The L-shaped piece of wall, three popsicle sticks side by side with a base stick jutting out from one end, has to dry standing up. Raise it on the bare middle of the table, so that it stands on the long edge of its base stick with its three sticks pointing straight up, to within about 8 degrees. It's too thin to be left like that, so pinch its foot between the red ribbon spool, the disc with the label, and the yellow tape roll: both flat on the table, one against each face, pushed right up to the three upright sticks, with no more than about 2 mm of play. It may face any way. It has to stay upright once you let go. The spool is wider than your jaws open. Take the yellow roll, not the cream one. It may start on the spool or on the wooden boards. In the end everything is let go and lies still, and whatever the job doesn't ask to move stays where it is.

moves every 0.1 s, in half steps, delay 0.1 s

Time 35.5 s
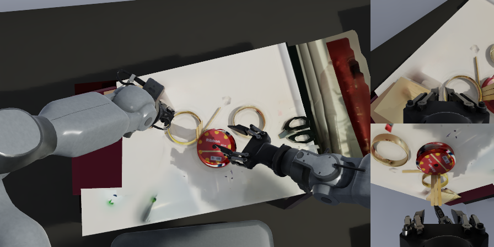C574 R519805331433558547443500418057e628692279 L486825357524591535583500444016e420692294

hold
hold
hold
hold
hold
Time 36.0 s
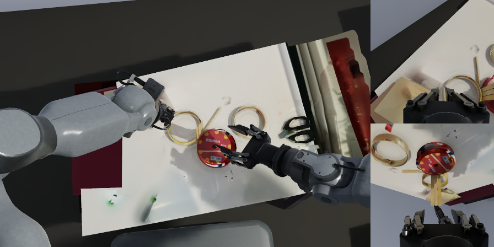C574 R519805331433558547443500418057e628692279 L486825357524591535583500444016e420692294

done
